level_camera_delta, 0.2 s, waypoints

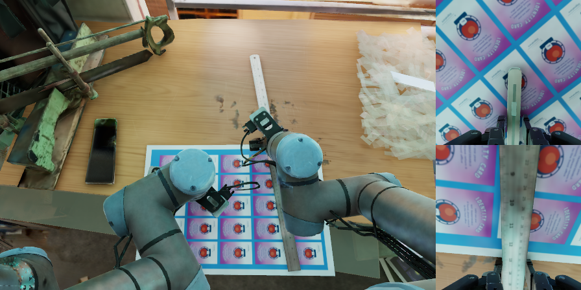R 102 787 337, -5 87 49, -99 0 -10, 30. L -115 781 193, -16 98 14, -66 0 -75, 23. Camera 802, -5 92 38, 100 6 0

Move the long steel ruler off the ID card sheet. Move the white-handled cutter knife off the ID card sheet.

R500497501500500500470 L500498500500501500477
